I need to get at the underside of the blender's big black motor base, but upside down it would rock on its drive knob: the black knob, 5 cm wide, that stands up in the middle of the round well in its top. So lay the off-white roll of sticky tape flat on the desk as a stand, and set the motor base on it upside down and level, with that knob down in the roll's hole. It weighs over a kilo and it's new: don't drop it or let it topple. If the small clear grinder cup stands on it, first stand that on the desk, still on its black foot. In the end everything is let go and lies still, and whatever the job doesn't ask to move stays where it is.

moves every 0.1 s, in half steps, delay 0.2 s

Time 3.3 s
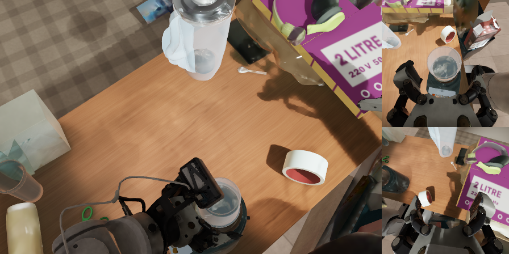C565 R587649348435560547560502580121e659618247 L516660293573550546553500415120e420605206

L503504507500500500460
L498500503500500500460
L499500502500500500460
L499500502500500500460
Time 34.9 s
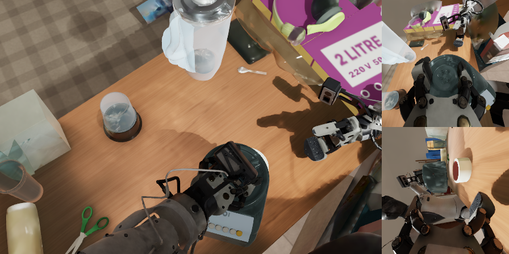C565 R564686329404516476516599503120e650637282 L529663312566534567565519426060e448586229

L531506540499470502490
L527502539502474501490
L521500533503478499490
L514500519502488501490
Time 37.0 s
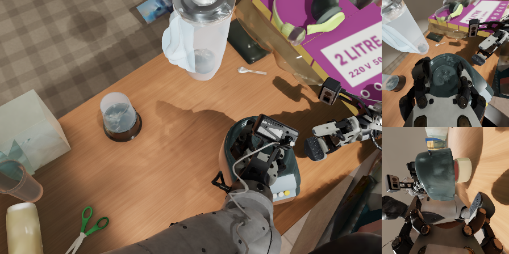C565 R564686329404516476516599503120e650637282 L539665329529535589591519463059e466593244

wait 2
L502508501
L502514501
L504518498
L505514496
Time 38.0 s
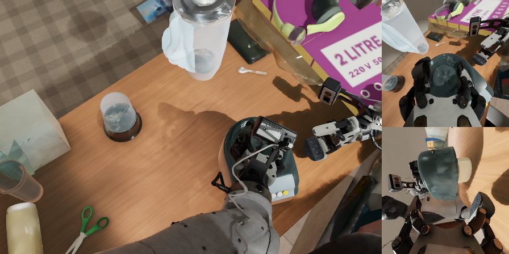C565 R564686329404516476516599503120e650637282 L539668330528534590591519464059e467595245

L501518496
L499518494496498502540
L499518494496498502540
L501518491494500501536
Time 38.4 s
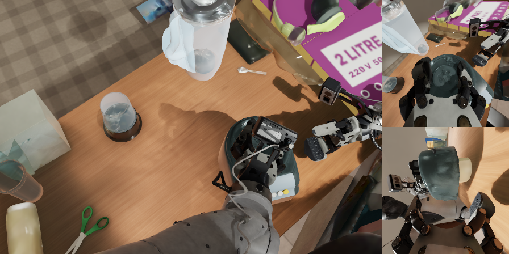C565 R564686329404516476516599503120e650637282 L540668330529532590591520464061e468595246

L502522487492502502516
L502524487492500502500
L500522488494500501500
L502518489
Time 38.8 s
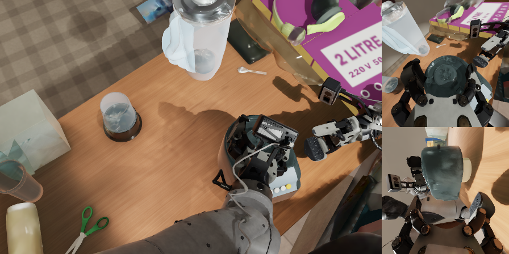C565 R564686329404516476516599503120e650637282 L539667331528532591591520465099e468595246

L500512493
L501508496
L501508496
L499508497
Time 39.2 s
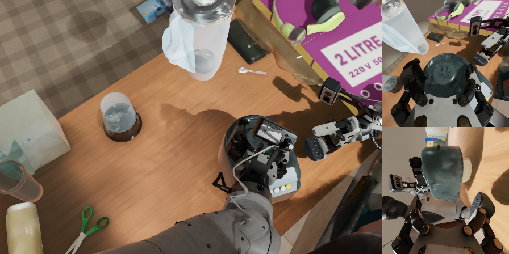C565 R564686329404516476516599503120e650637282 L540669330528533590591520464100e468595245

L499508497
L499508497
L499506497
L499506497
L499506497
L499506497
L499506497
L499506497
L499506497
L499506497
L485492476495500497512
L469478453492502495512
L470468454494502494508
L475474472489504483506
L478484483480506472505
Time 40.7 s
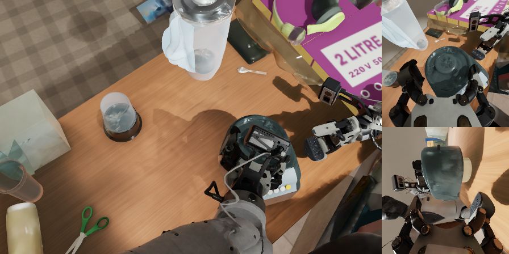C565 R564686329404516476516599503120e650637282 L536668324530537588591516463110e463592242

L469486492478504471507e442490464
L467488493478504471505e445496464
L466492494478504471500
L463494498478502471500
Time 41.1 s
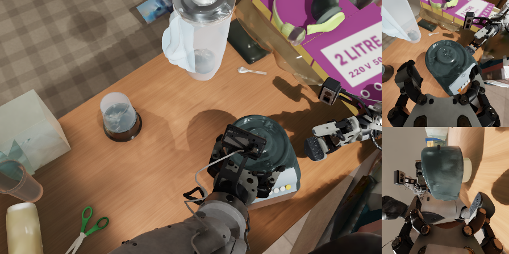C565 R564686329404516476516599503120e650637282 L532667318541544580590493457118e452590236

L462498499478502469500
L460500503478502469500
L458504506476502470500
L461504508478502471500
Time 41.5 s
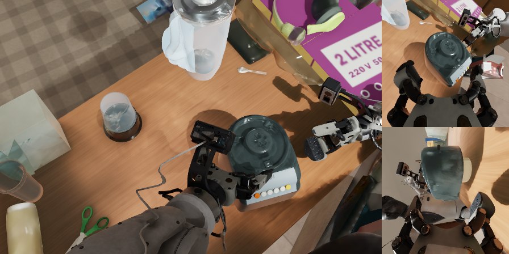C565 R564686329404516476516599503120e650637282 L526668315555548569584466457119e441593230

L461506508478502471500
L461508508476502470500
L462510511476502470500
L463512512476502470500
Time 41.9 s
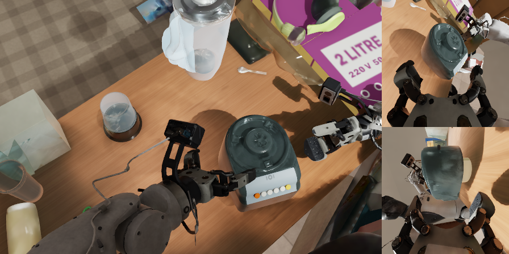C565 R564686329404516476516599503120e650637282 L521671313568547556572442462119e434599226

L465514513476502470500
L466516516478502471500
L470516516478502471500
L473516516475502472500
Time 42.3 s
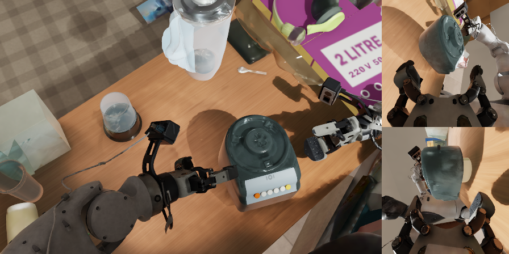C565 R564686329404516476516599503120e650637282 L516674312580541544556422472119e429608226

L477516516475502472500
L482518517478502471500
L485520516476502470500e517540528
L487520516475502472500e524538533
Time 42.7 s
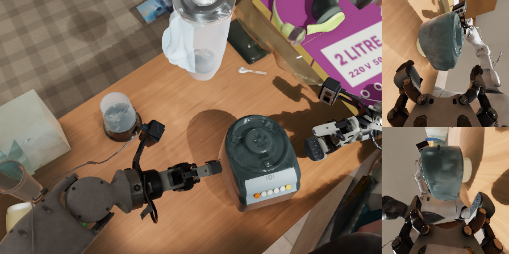C565 R564686329404516476516599503120e650637282 L512678313589531533537408486119e429618229

L492524516484500485500
L498520518491498492500
L503512514496498495500
L500508514498498496500e520496520
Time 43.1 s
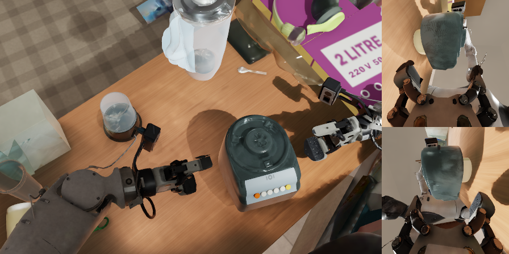C565 R564686329404516476516599503120e650637282 L512682314594520527521402500119e432626234

L498506513498498496500e524488523
L498510511498500499500
L498508511
L497506512498498496500
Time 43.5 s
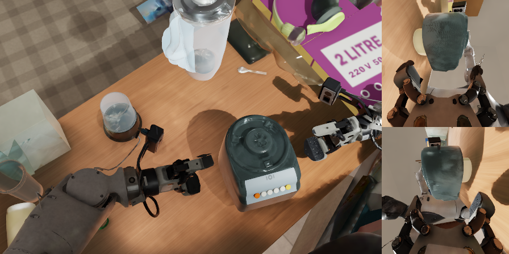C565 R564686329404516476516599503120e650637282 L513684315595517525517401503119e436627238

L497502512e517494514
L495500511e514488512
L495502508
L493498510
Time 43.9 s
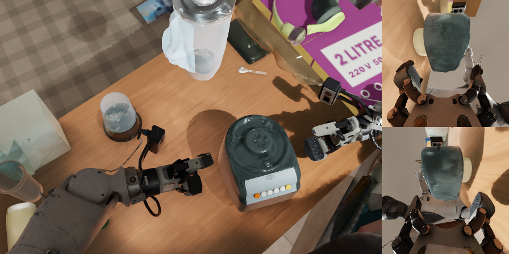C565 R564686329404516476516599503120e650637282 L514686315596515525514401505119e438628239

L495496508
L495496508
L496496507
L497498505
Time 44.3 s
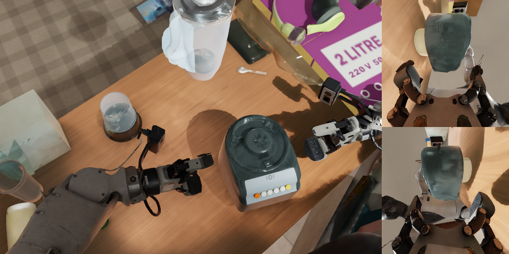C565 R564686329404516476516599503120e650637282 L514686315596516525515401505119e439627240

L498498503
hold
hold
hold
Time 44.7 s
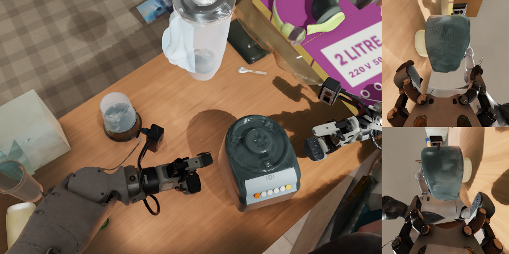C565 R564686329404516476516599503120e650638282 L513686316595516525515401504119e439627240

R475500498499496509500 L516502508502498494500
R452502497497494515500 L533502515503496488500
R463506495496494509500 L529504507502498489500
R471506497496496507500 L524504506502498489500
R467502500497496508500 L526502512502496489500e525510516
R463504495497496508500 L531502508502498489500e528508519
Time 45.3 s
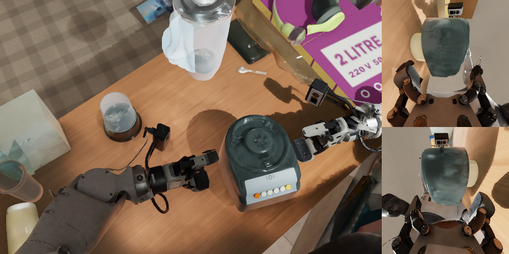C565 R557686329404509473508600502120e647640286 L517686318596509528509400503119e441631242

R475502498498498506500 L519506500
R481504497498498506500 L515506503501500496500
R482502495 L518504505
R484502492498500503500 L521502501501500496500
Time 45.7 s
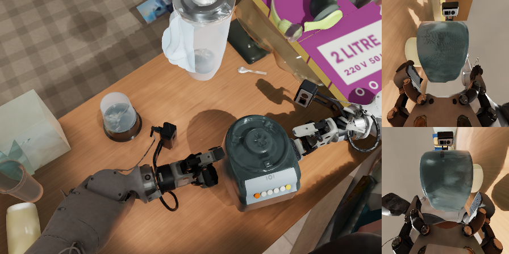C565 R552686329404504471503600501120e644642289 L522686320595504530503400501119e444632244

R487502494 L517500504
R489502495498500503500 L513502502501500496500e518500512
R491502496 L511500502e518498512
R489500495 L513502499
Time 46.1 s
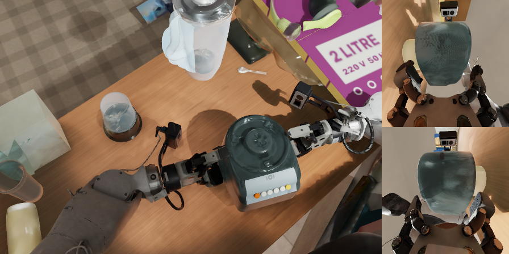C565 R549686328404501471501600500120e644643290 L524686321595501530501400501120e446634245

R489500495 L513500502
R489498495 L513498502
R491498496 L512498500
R492498497 L510496499
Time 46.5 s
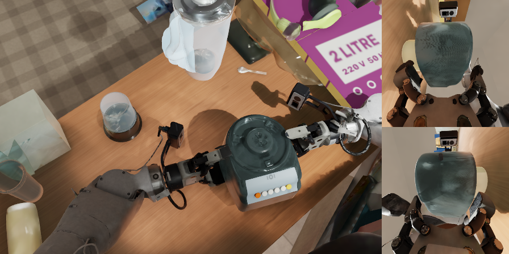C565 R547687328404501471501600500121e643643291 L526687321595501530501400501120e448634246

R494498498499498502460 L508496498501502498460
R495498497499498502460 L507496500501502498460
R493498496500498500460 L508490503502500497460e510494507
R493498496 L508490503502500497460e508492505
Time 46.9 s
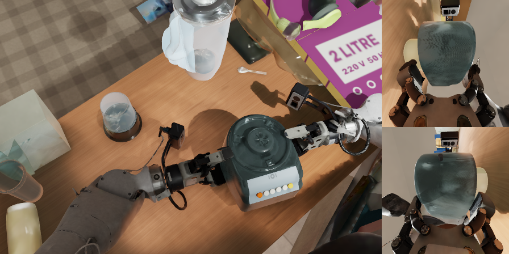C565 R547687328404500472501600500121e643643291 L526688321596502529501400501110e449634246

R494498494 L509490501501500498460
R494498494 L509490501
R494498494 L510490499
R494498494 L510490499
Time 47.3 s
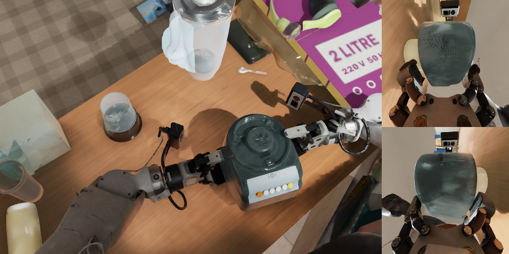C565 R547687328404501472501600500121e643643291 L526688321595501530501400501110e449633247

R494498494 L510490499
R494498494 L510490499
R494498494 L510490499
R494498494 L510490499
R494498494 L510490499
R494498494 L510490499
R494498494 L510490499
R494498494 L510490499
R494498494 L510490499
R494498494 L510490499
R496490495 L504482501
R498482496 L500474500
R488484490 L493476493
R483490486 L486482488
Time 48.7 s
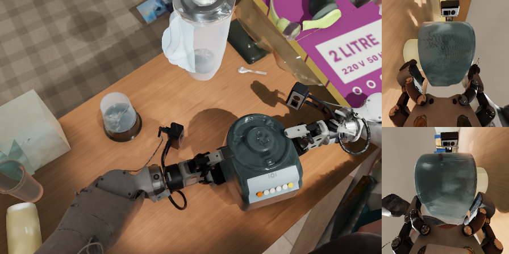C565 R547686328404501472501600499120e643643291 L526687321595502530501400502110e449633247

R484496485 L487488491
R494504491 L495496497
R498510496 L499502502
R499510497 L501504503
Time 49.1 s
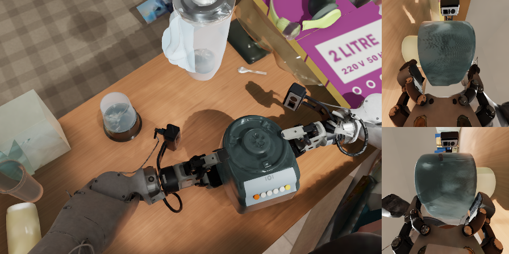C565 R545685326404500471501600499120e643643291 L523686319596501529501400501110e447631246

R499506497 L501500503503500499514
R501504496 L501496503503500499512
R499502497 L504496505501500498510
R498498499501500503460 L507498504
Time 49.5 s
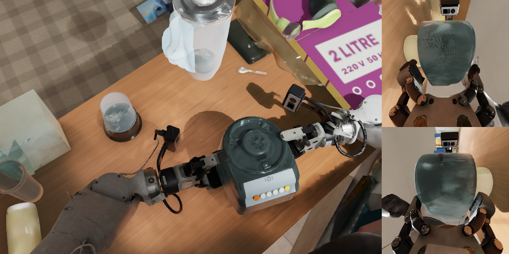C565 R545686326404501471501600500119e643643291 L523687319596501529501400501114e447632246

R498498499499500502460 L511498505
R497498498499500502460 L512498503
R497498498 L511496502
R497498498 L509496501
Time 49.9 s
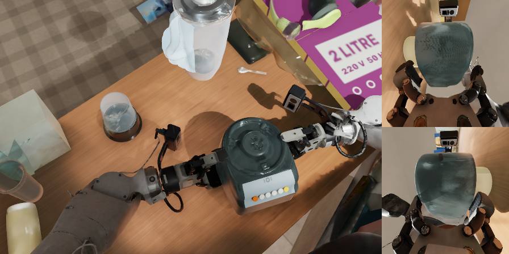C565 R545687326404500471501600500118e643643291 L524687320596501530501400501121e448632246

R498498496 L509496501501500498460
R498498496 L510496499501500498460e510494507
R495498497 L512490500502502497460e510494507
R495498497 L510490499502502497460
